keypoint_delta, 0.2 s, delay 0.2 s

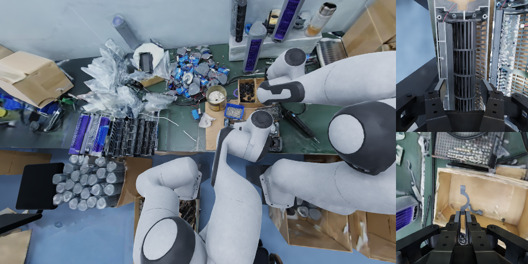R 249 811 465, -3 96 27, 11 27 -95, 6. L 135 824 147, 2 100 -3, 13 2 99, 47. Camera 939, -17 96 23, 98 17 0

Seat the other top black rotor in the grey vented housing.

R500500500501502494499498506 L438466524503499508485501503
